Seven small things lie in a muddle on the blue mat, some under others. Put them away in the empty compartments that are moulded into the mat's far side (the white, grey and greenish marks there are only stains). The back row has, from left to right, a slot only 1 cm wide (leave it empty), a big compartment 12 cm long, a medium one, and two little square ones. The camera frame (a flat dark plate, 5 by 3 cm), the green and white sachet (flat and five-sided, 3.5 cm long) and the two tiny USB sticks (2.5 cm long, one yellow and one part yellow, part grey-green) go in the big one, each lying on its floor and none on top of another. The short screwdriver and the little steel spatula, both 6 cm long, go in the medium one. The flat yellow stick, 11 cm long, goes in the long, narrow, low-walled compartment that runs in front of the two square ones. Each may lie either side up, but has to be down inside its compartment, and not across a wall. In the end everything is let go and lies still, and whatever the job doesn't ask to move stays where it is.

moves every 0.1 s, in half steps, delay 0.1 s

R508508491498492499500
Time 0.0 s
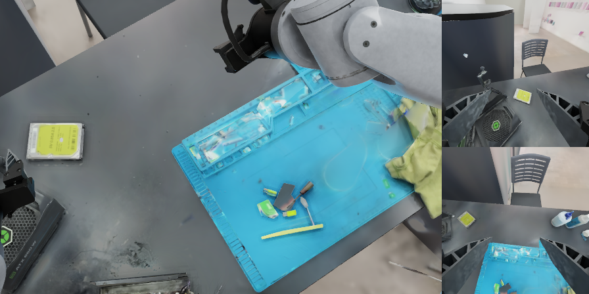C572 R510671347466583545579498562082e605644302 L423671296471558576593498537083e424665178

R513518482495484497500
R525528475493476492500
R528532470492468491500e551440476
R535538467493466489500e557392473
R548534472496466486500
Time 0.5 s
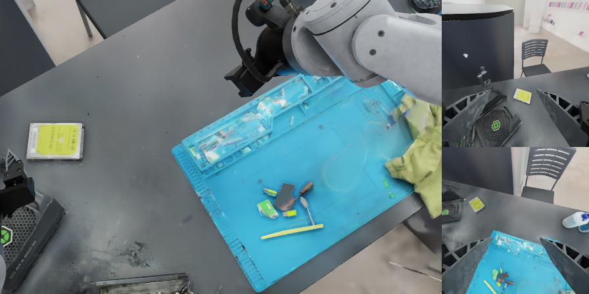C572 R513679338461587530561500579082e611637298 L423671296471558576593498537083e424665178

R546528471496462486500e536394470
R549534463494458487500e528406470
R552542456493452484500e524424470
R558548450492448482500e523444472
R562552448492446482500e518464476
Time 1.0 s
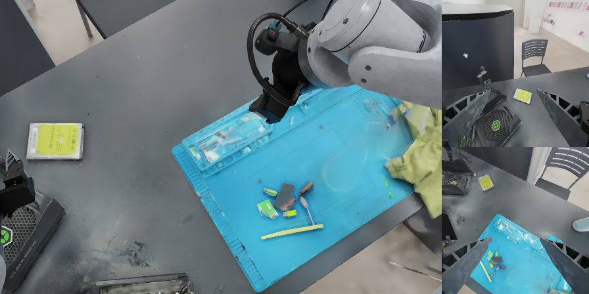C572 R519687331463591516537498593082e617621295 L423671296471558576593498537083e424665178

R555550451495450481500e512480484
R544546456495456484500
R531542462496462486500
R527542465498464487500
R527544465501464487500
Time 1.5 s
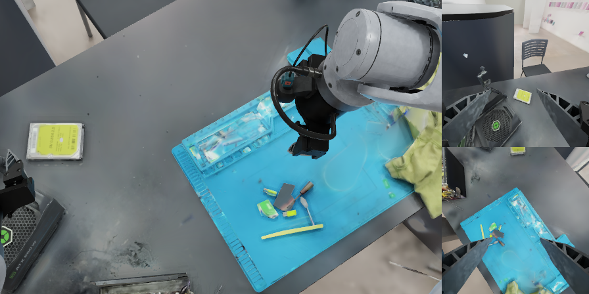C572 R530699320473596500498499600082e617616293 L423671296471558576593498537083e424665178

R527546465501464487500
R527548465501464487500e475468516
R526550466502464485500e469466522
R526548471504462484500
R522550469503462486500
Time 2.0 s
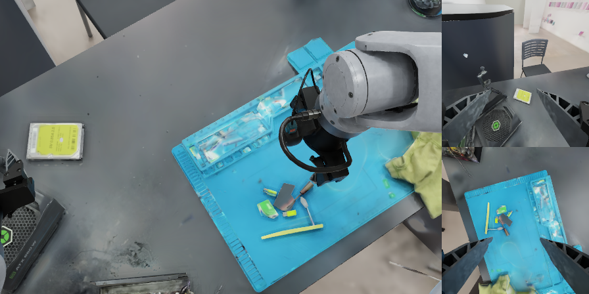C572 R536711312485599496465498594082e612612297 L423671296471558576593498537083e424665178

R523550472502466488500
R516536479502478492500
R511530485502480492500
R509530489502478492500
R508528491502480492500
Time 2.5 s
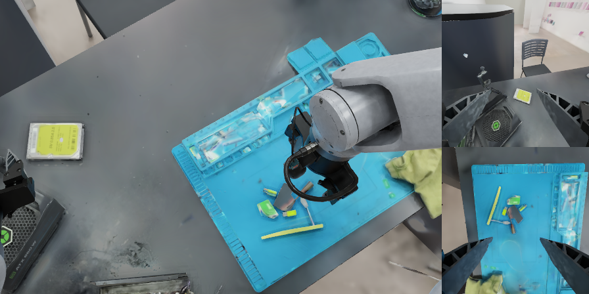C572 R539720308493600496445499583082e606609301 L423671296471558576593498537083e424665178

R507522492503486495500
R505514496502492497500
R505512496502490497500
R503512499502488497500
R501512498502488497500
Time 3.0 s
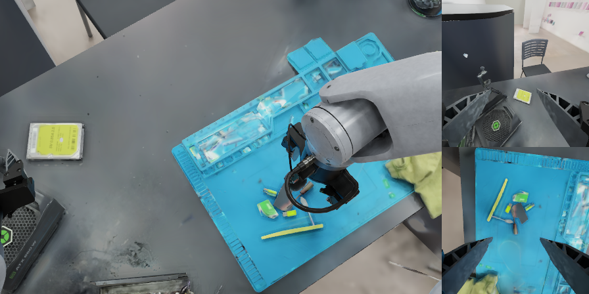C572 R540724307497600498436500577082e601608304 L423671296471558576593498537083e424665178

R503512499502488497500
R501510498502488497500
R502510501503488495500
R502508501504492498500
R499504502
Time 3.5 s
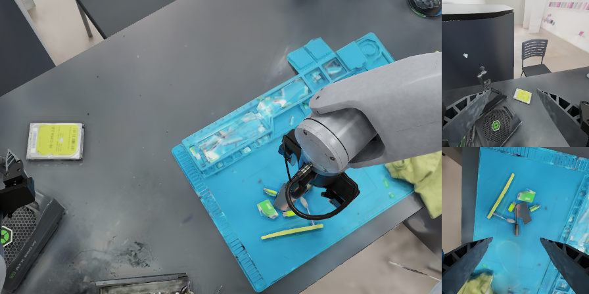C572 R540726307500600500429500571082e597608306 L423671296471558576593498537083e424665178

hold
hold
hold
hold
R500506500500500500460
R501512498500500500460
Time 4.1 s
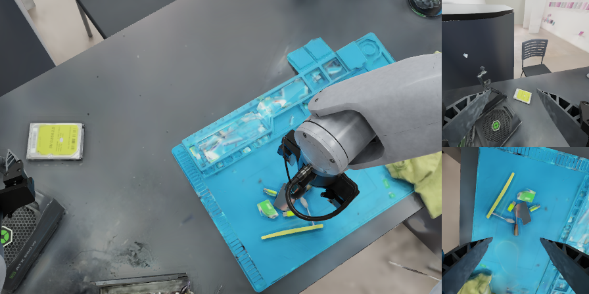C572 R540727307500600500429500571069e596608307 L423671296471558576593498537083e424665178

R500516500500500500460
R498516499498500499468
R498514499498500499480
R498514499500500500492
R498514499
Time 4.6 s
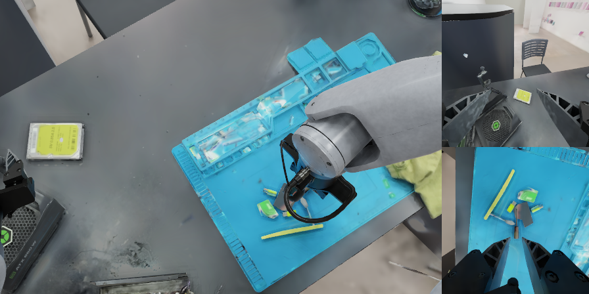C572 R540731306500600500429500571018e594610308 L423671296471558576593498537083e424665178

R498514499
R500514500
R500516500
R500518500
R500522500
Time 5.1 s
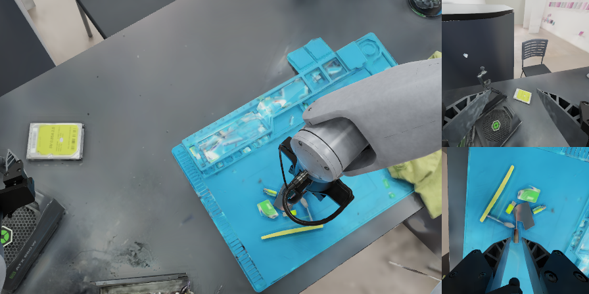C572 R540734306500600500429500571018e592612309 L423671296471558576593498537083e424665178

R501520498
R499514497
R498508499500500500481
R499502502500500500481
R500500500500500500492
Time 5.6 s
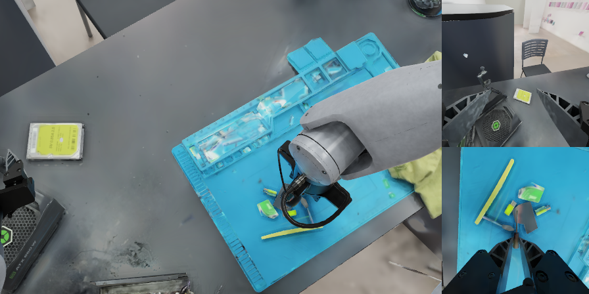C572 R540737306500600500429500571009e591614310 L423671296471558576593498537083e424665178

R500500500500500500492
R500500500500500500492
R500494500
R500486500
R500474500
R501468503
R498478503
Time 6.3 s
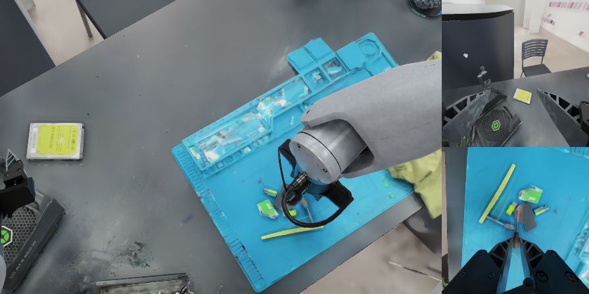C572 R540733306500600500429500570009e592612309 L423671296471558576593498537083e424665178

R499492502
hold
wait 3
R500500509e499500502
R494502531501502498492e495506504
R486504561503506499492e492514507
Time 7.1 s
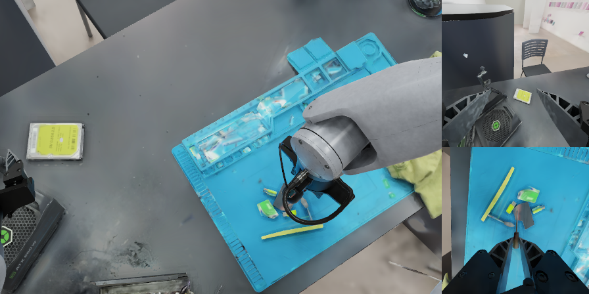C572 R540732308501600500430500571009e593612309 L423671296471558576593498537083e424665178

R478506587503508499492e485520510
R480506604503510499492e482526511
R479504614504514500492e481530512
R484500617502516501492e481534512
R489496613500516500492e481534510
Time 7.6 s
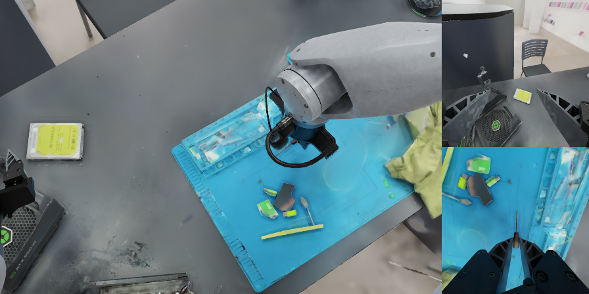C572 R535733334501600502437499578009e590617311 L423671296471558576593498537083e424665178

R495496605500518500492e482536511
R501496588499516502492e484534507
R506496570496514502492e488528505
R510498552497512501492e491522504
R506500531500508500492e494514503
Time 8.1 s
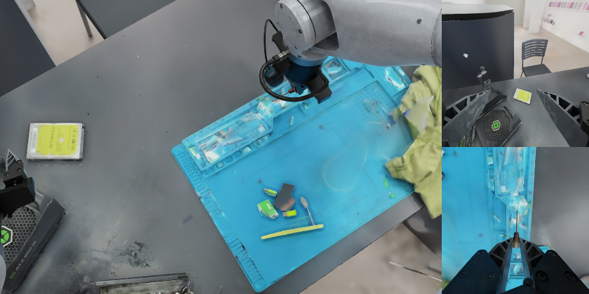C572 R536731355500600500448500585009e586624313 L423671296471558576593498537083e424665178

R501500510e497506501
hold
hold
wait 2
R498514499
R499526497
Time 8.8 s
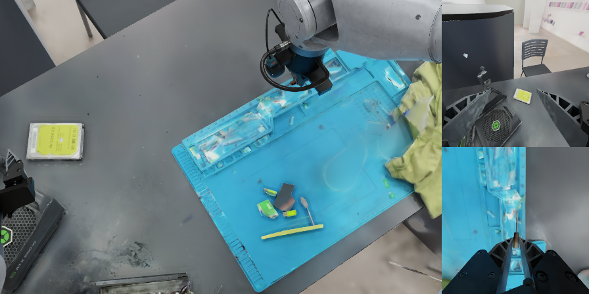C572 R536731356500600501449499586009e586626313 L423671296471558576593498537083e424665178

R500528496
R499524497
R498518499
R498514499
R497508498499500502514
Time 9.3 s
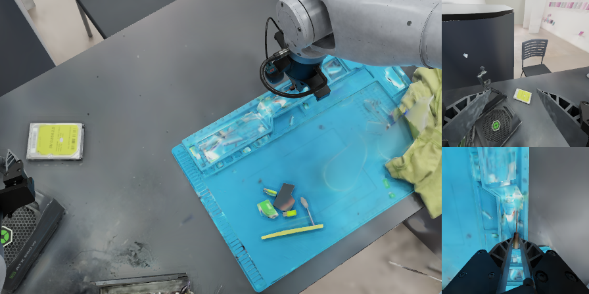C572 R536737356500600501449500586009e584628313 L423671296471558576593498537083e424665178

R498502499499500502505
R497500501
hold
hold
hold
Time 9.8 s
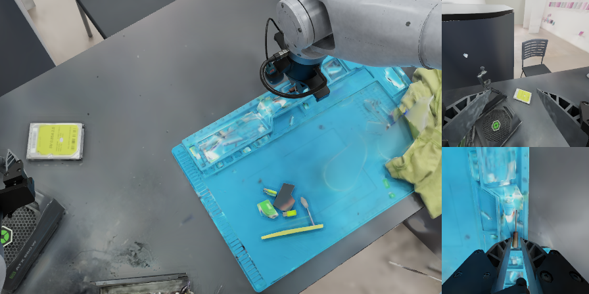C572 R536737355500600500449500586014e584628313 L423671296471558576593498537083e424665178

hold
R500490500
R500478500
R502474501
R501474503
R502484501
R503494502
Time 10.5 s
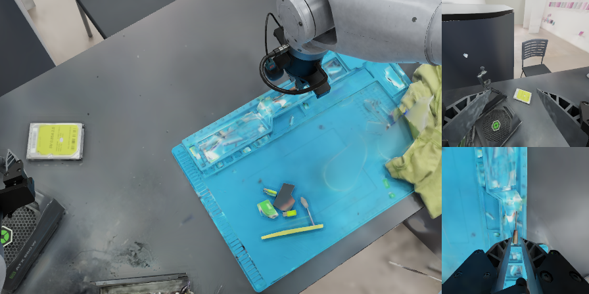C572 R535732355499600500449500586014e586626313 L423671296471558576593498537083e424665178

R504500500
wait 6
R499494477500504500500
R498488451500506500500
R497490432500508500500
R498492427500510500500
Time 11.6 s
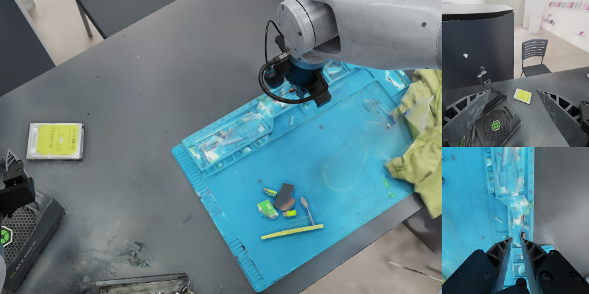C572 R536731348501600501453500588014e590625312 L423671296471558576593498537083e424665178

R496496434497508501500
R496496434499506502500
R496498431499508502500
R494498421499508502500
R496498450
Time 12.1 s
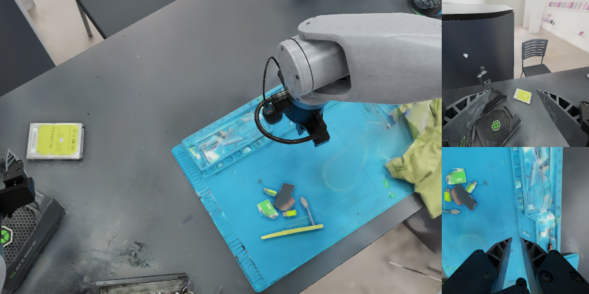C572 R535730330501600501460499592014e597625309 L423671296471558576593498537083e424665178

R497500445497506501500
R496500438499510502500
R497502420499508502500
R498502446
R497502445497504501500
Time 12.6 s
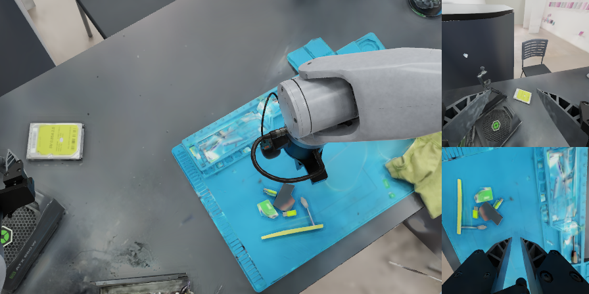C572 R535730316500600500465500594014e601627306 L423671296471558576593498537083e424665178

R497502436500508500500
R497504420497508501500e506508497
R499504444e500498500
R500502452500504500500
R495502451502506501500
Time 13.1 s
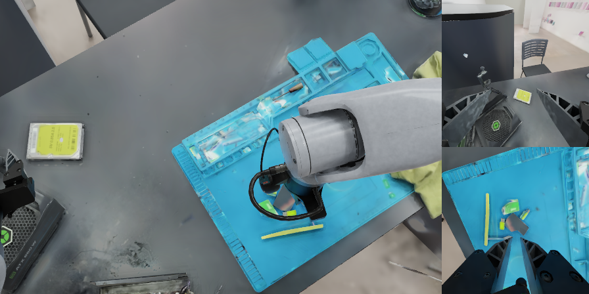C572 R534731302500600500472500596014e602628306 L423671296471558576593498537083e424665178

R497502448500504500500
R498502460500504500500e480486511
R499502474e481486510
R496502482500500500500
R496504482500504500500
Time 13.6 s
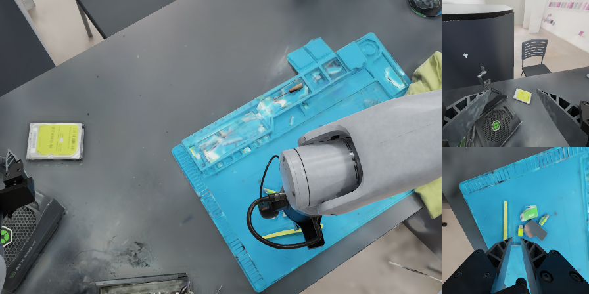C572 R534732293500600500476500597014e599625308 L423671296471558576593498537083e424665178

R498506478
R499506481498502499500e478486510
R499504486e472476514
R497500494503500499500
R498502492
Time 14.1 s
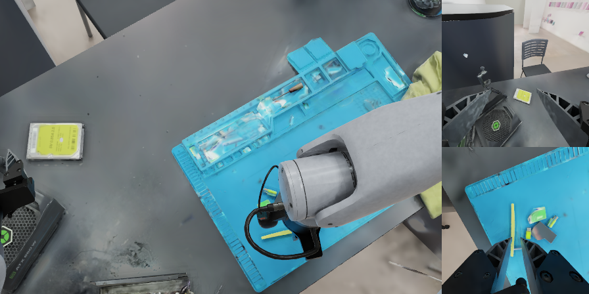C572 R534733289500600500479500598014e595623310 L423671296471558576593498537083e424665178

R500504488500502500500e479484509
R498504487e471476511
hold
hold
Re492490502
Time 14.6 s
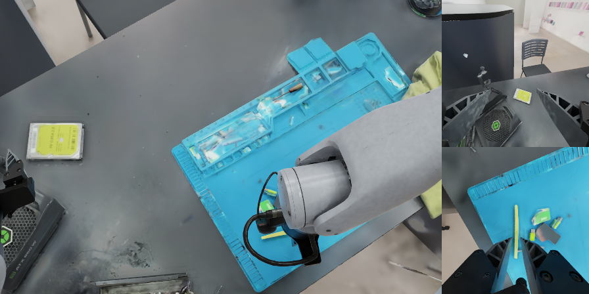C572 R534733287500600500479500598014e591621311 L423671296471558576593498537083e424665178

Re493490501
hold
hold
hold
R500512500
R500524500
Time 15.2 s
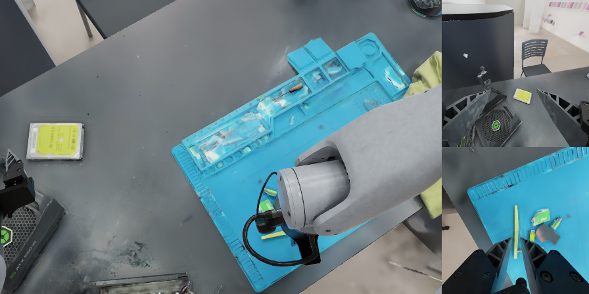C572 R533734287500600500479500598014e590620311 L423671296471558576593498537083e424665178

R502524501
R503518499e463482509
R502510501500502500486e467478509
R502502508503500499486
R500500504500500500494
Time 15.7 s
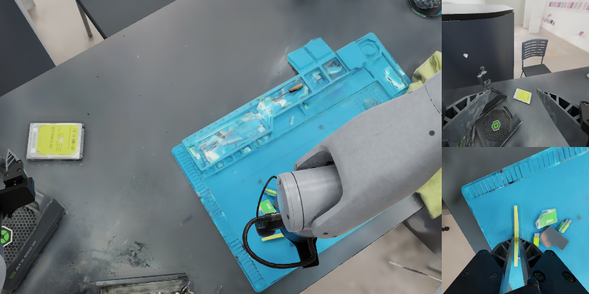C572 R534737287500600500480500598006e585619313 L423671296471558576593498537083e424665178

R499500502500500500494
R498500503500500500494
R499494502
R499486502
R503474499
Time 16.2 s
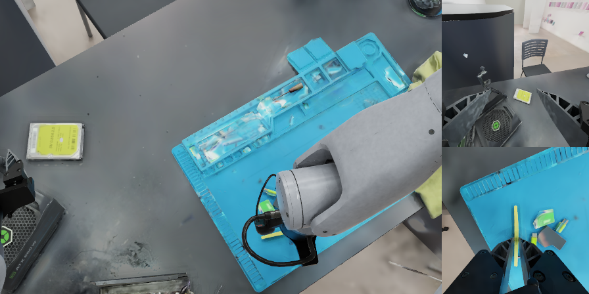C572 R533736287500600500480500598006e585618313 L423671296471558576593498537083e424665178

R503466499e494456494
R500476500e486462497
R497490505
hold
hold
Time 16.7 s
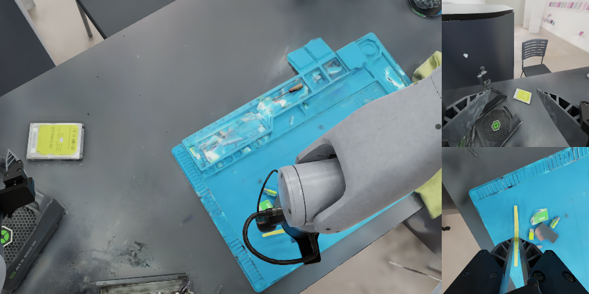C572 R534732287500600500480500598006e585612312 L423671296471558576593498537083e424665178

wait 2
R509496521500498500494
R516490541500494500494
R520490566502494501494
R521494576502492501494e501456487
R517496563504494500494e492462491
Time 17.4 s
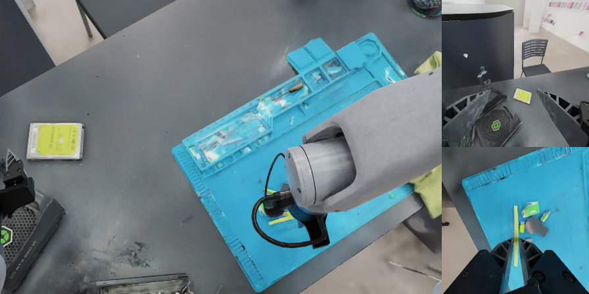C572 R537731297499600498475502597006e587608310 L423671296471558576593498537083e424665178

R518496565505494498494
R522498567501492498494
R522498575503492499494
R523498573503492499494
R525498574503492499494
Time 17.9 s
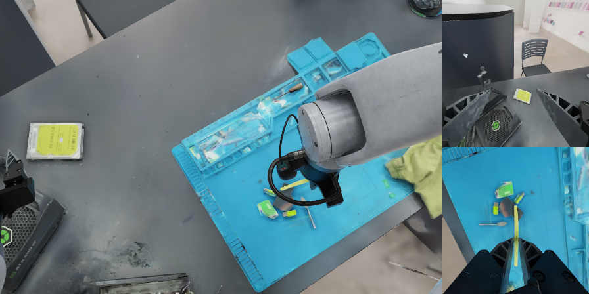C572 R542731312500600499467501594006e586602308 L423671296471558576593498537083e424665178

R523500573503494499494
R523500573502494501494
R525502574500492500494
R527502570501492498494
R525504569503492499494
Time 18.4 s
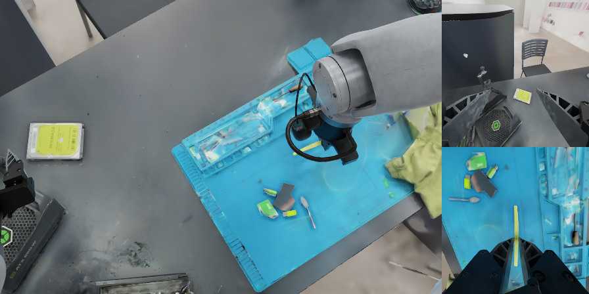C572 R548731330499600499460501592006e585601309 L423671296471558576593498537083e424665178

R527506570503492499494
R526506568501492498494
R524506562501492498494
R519508555501494498494
R516508544501496498494
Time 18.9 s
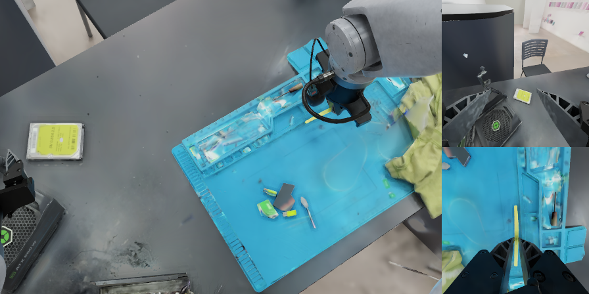C572 R553732345500600500454500589006e582604310 L423671296471558576593498537083e424665178

R512506535501494498494e502518505
R508502523e505514503
R506504517
R507506516500496500494
R507508516
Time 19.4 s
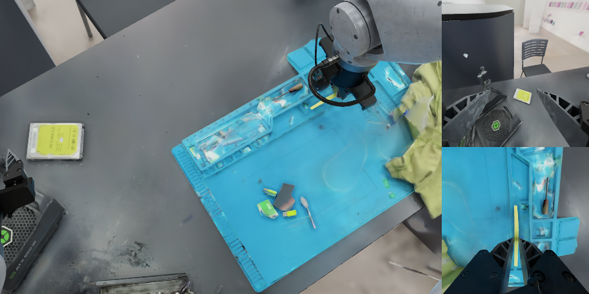C572 R555733351500600500451500587006e582607311 L423671296471558576593498537083e424665178

R504506514
R503504511500498500494
R503504511
R504504509500496500494
R504504509
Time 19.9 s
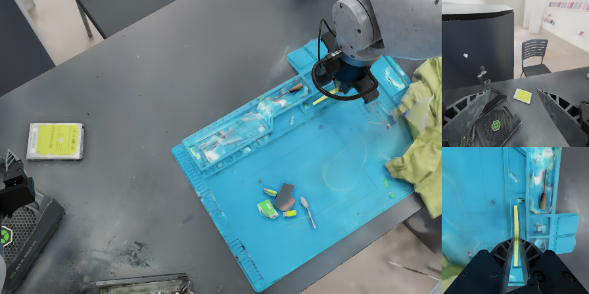C572 R556734354500600500449500586006e581609312 L423671296471558576593498537083e424665178

R502504508
R502502505
hold
hold
hold
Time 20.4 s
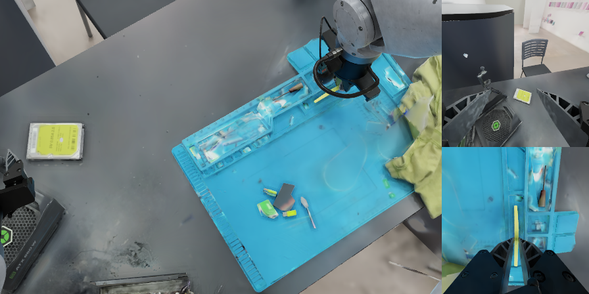C572 R556735355500600500448500586006e580610312 L423671296471558576593498537083e424665178

R500508500
R503518499
R503518499
R501514498
R497508501500498500514
R499504502500500500505
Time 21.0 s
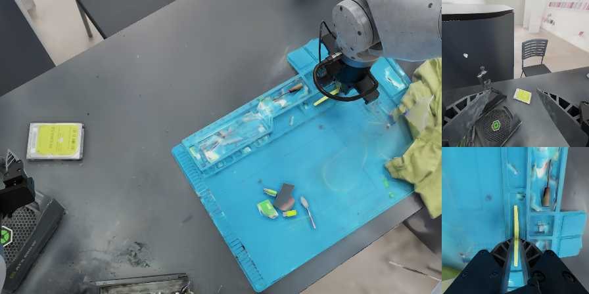C572 R557738355500600500448500585008e580612313 L423671296471558576593498537083e424665178

hold
hold
hold
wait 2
R500486500
R500472500
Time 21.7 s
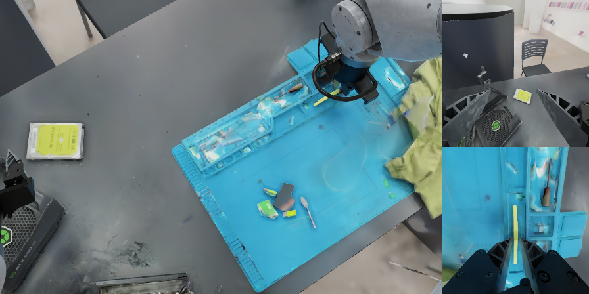C572 R557737355500600500448500586011e580612313 L423671296471558576593498537083e424665178

R500468500500500500533
R502474501500498500533
R502486501500498500521
R501494498
hold
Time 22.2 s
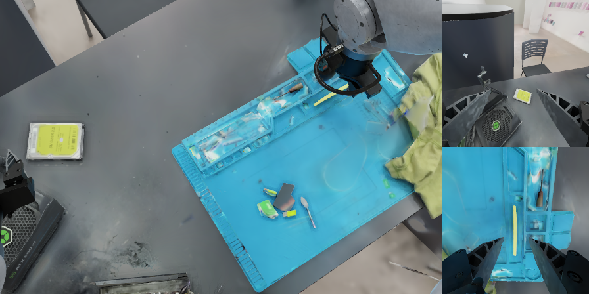C572 R556732355500600500448500585043e581608312 L423671296471558576593498537083e424665178

hold
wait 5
R485500494501500503500e496498500
R443502475501500507500e481490501
R393502446499498513500e458482501
R359502413498496515500e437472501
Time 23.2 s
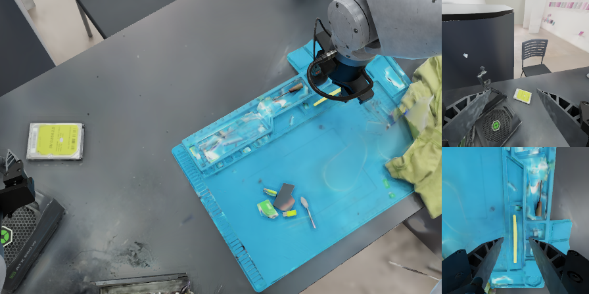C572 R546733350495600500449497586043e577606311 L423671296471558576593498537083e424665178

R356500381498496512500e421466497
R373500354497496510500e414462490
R408502342497496501500e410462484
R452502342498496492500e411466479
R487502352499496486500e416470473
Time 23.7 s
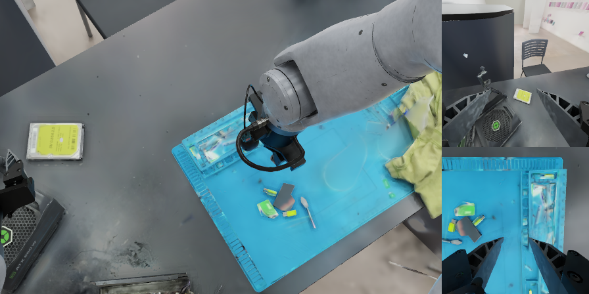C572 R519733316489599499450496587043e559599309 L423671296471558576593498537083e424665178

R516500378501496482500e428474473
R528498410503496483500e444482477
R523498447502496488500e465488485
R510498478e483494493
R500500496
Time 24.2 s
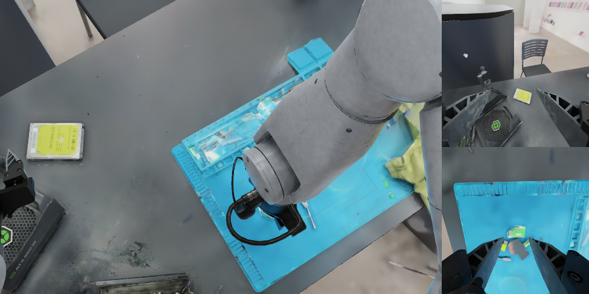C572 R524733297500600500448500586043e547595305 L423671296471558576593498537083e424665178

hold
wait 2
R497510501
R497518501
R500520500
R498520499
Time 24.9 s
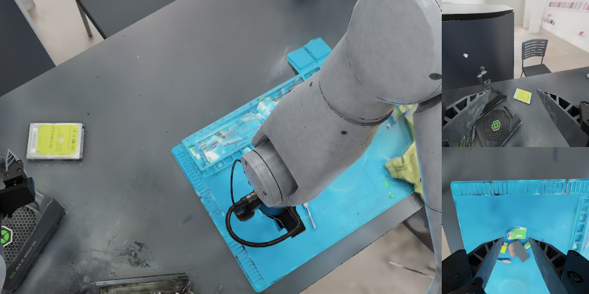C572 R524736297500600500448500586043e545596305 L423671296471558576593498537083e424665178

R500516500
R500512500
R500506500
R500504500
R499502502500502500483
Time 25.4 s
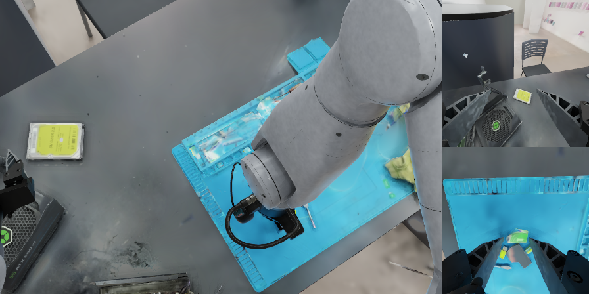C572 R524738297501600500448500586043e545599306 L423671296471558576593498537083e424665178

R499502502500502500483
R501502498500500500489
R502502497500500500493
R502502497500500500493
R502502497498500499493
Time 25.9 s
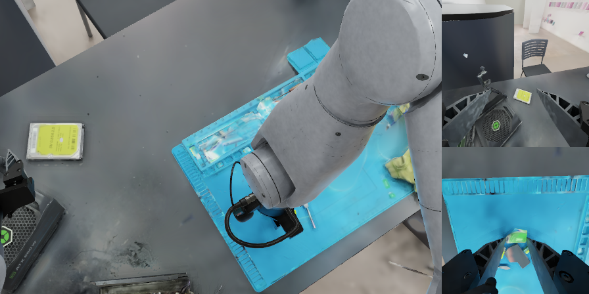C572 R523738297500600501449499586034e545598306 L423671296471558576593498537083e424665178

R502494497
R502488497
R500472500
R498458503
R498470503
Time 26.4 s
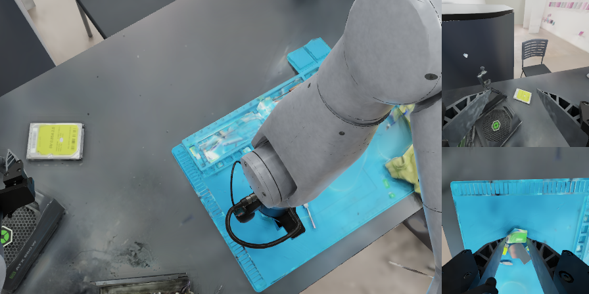C572 R524734296501600499449501586034e546596305 L423671296471558576593498537083e424665178

R495488504
hold
hold
R494500510e503502502
R478504536501500503490e503508506
R459508571500500504490e501516510
